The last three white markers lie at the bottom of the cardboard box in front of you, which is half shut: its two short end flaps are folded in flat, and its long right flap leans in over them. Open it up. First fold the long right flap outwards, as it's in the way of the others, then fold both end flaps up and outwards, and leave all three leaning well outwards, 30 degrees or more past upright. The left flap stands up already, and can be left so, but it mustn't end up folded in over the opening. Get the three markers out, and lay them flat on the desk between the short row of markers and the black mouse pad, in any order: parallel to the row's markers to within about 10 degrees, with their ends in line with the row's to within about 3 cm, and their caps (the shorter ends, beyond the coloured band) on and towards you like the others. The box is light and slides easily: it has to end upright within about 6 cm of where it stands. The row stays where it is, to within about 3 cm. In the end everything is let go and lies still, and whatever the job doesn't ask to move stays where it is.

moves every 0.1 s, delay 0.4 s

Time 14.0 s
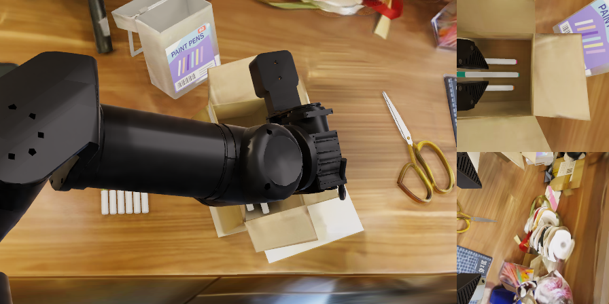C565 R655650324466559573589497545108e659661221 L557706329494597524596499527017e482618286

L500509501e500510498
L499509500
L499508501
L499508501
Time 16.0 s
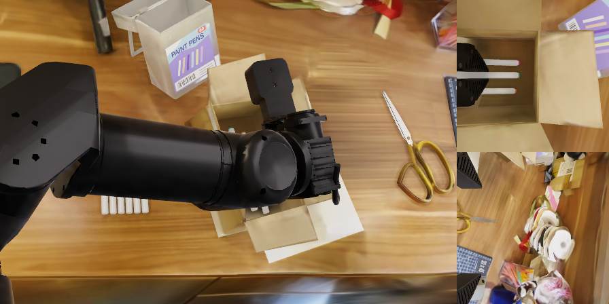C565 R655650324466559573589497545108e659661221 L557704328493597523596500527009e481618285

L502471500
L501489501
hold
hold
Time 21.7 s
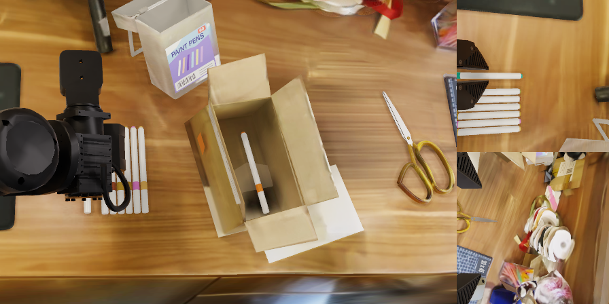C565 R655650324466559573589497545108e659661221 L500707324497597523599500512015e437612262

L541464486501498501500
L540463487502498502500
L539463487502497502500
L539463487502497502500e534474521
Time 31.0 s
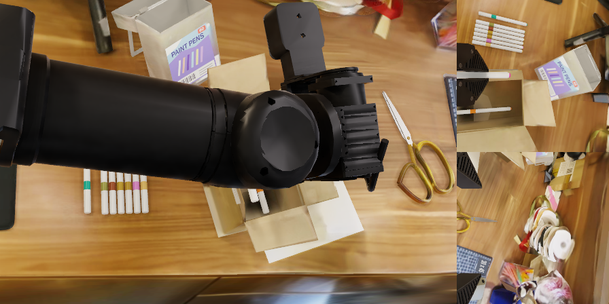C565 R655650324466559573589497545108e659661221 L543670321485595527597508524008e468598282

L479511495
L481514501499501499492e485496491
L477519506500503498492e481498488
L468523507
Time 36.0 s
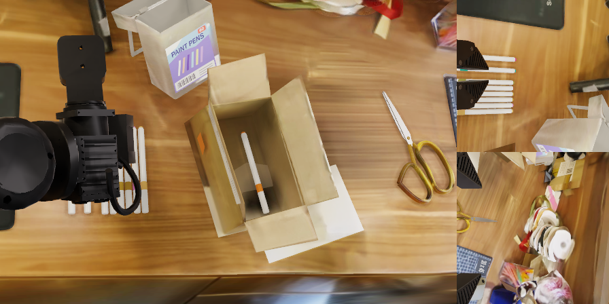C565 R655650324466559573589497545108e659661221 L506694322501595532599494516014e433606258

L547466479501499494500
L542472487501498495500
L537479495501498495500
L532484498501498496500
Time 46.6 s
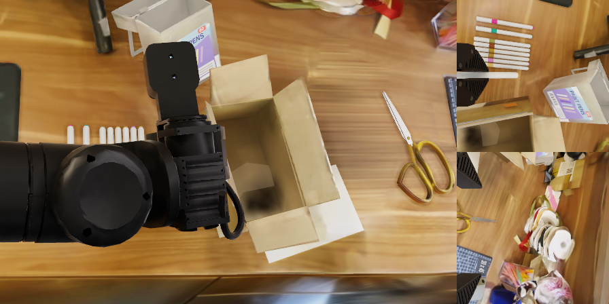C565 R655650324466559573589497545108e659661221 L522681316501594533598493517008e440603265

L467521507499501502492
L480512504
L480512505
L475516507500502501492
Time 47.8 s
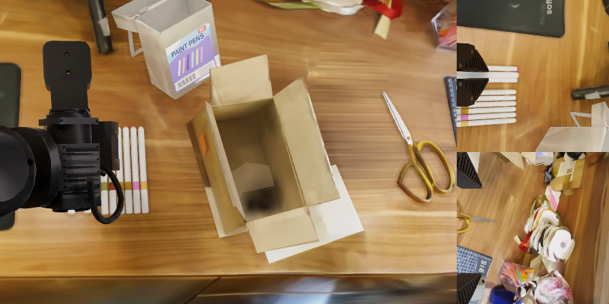C565 R655650324466559573589497545108e659661221 L494700323498595532599498511008e430607253

L494516500
L496513499
L497511498
L499510499
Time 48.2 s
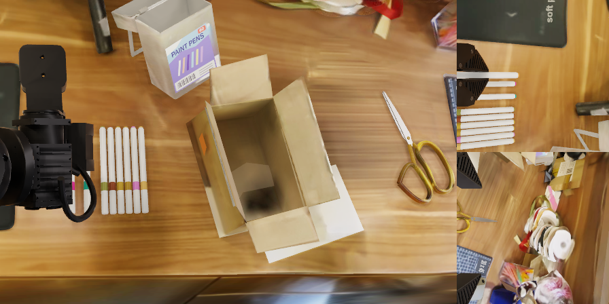C565 R655650324466559573589497545108e659661221 L489706324497595532599499511009e429610251

L500509500
L500509499
L500509499
L500509499
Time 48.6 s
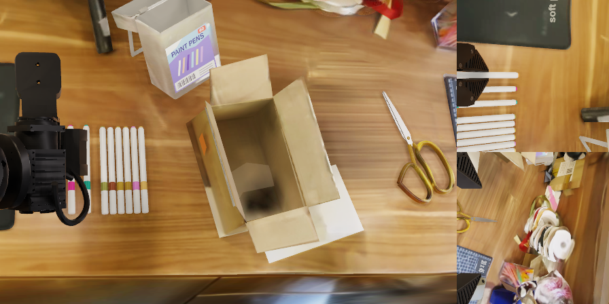C565 R655650324466559573589497545108e659661221 L488710324497595532599499510009e429611252

L500506500
L500503500
hold
hold
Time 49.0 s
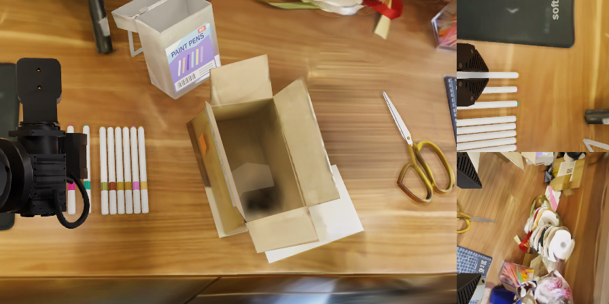C565 R655650324466559573589497545108e659661221 L488713324497595531599499510009e430612252

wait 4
L500500500500500500514
L500500500500500500512
L500477496500500500510
L500455493
L503447483
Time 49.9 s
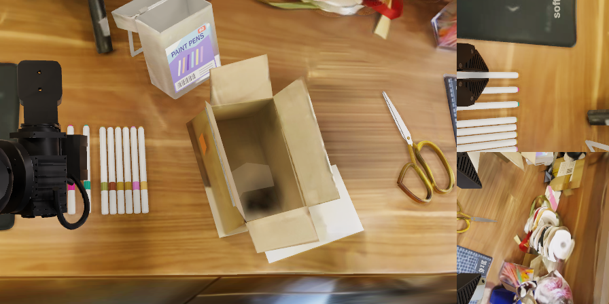C565 R655650324466559573589497545108e659661221 L488714324497595531599500510009e429612252

L505453471
L506458461
L506457462e486501467
L505474478e492503480
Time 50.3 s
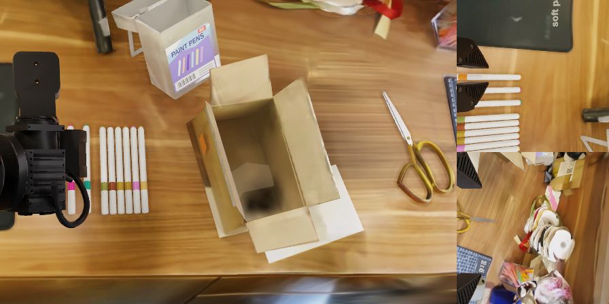C565 R655650324466559573589497545108e659661221 L488701320496595531599500512019e426609247

L504492494
hold
hold
hold
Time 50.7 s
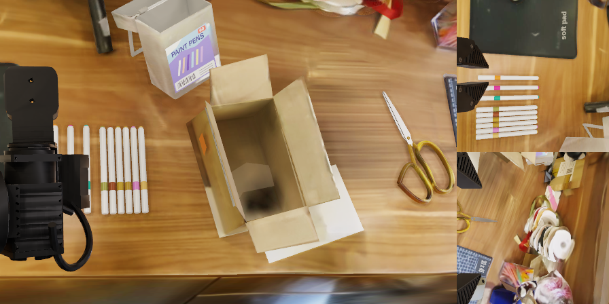C565 R655650324466559573589497545108e659661221 L490686307497595531599499511019e422608237

hold
hold
hold
hold
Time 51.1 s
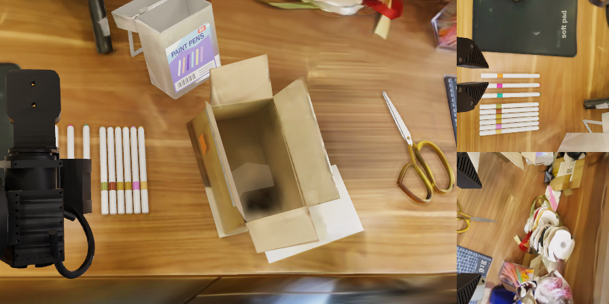C565 R655650324466559573589497545108e659661221 L490686307497595531599499511019e421608236

hold
hold
hold
hold
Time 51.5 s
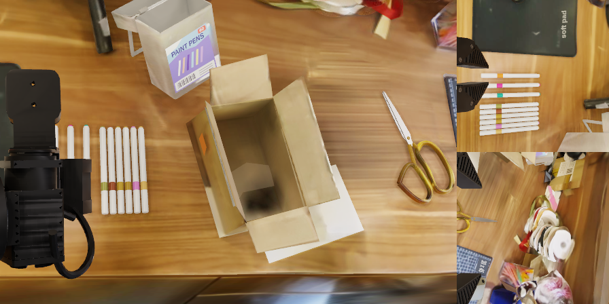C565 R655650324466559573589497545108e659661221 L490686307497595531599499510019e421608236

hold
hold
hold
hold
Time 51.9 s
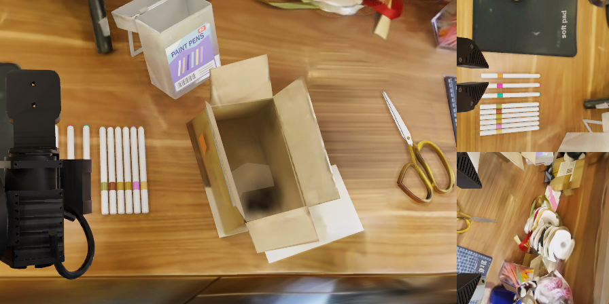C565 R655650324466559573589497545108e659661221 L490686307497595531599500510019e421608236

done
